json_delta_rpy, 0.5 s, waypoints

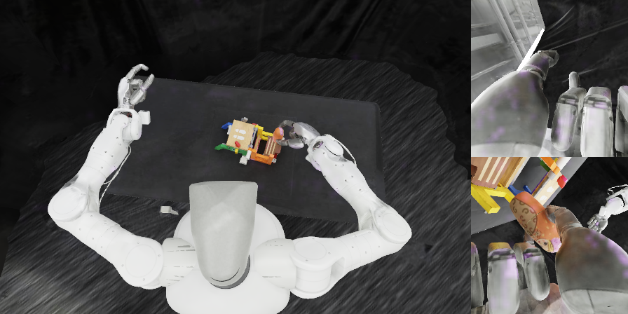R 476 -189 180, 5 75 -66, -99 14 8, 33, tips -46 -76 199, -46 -120 200, -24 -78 98, -3 -82 92, 18 -87 80. L 630 297 384, 60 -79 15, 80 57 -19, 32, tips -46 73 197, -45 113 197, -25 75 101, -5 78 96, 15 80 86. Camera 42 -27 1288, 30 1 -96, 2 -100 -1

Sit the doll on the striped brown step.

{"right": {"position": {"x": -8.6, "y": 15.6, "z": -19.2}, "rotation": {"roll": 0.4, "pitch": 0.4, "yaw": 4.2}, "grip": 0.00, "thumb": {"thumb_x": -0.1, "thumb_y": 0.1, "thumb_z": 0.0}, "ring": {"ring_x": -0.1, "ring_y": -0.1, "ring_z": -0.1}}, "left": {"grip": 0.36, "thumb": {"thumb_x": 0.0, "thumb_y": 0.1, "thumb_z": 0.0}, "little": {"little_x": -0.1, "little_y": 0.1, "little_z": -0.1}}}
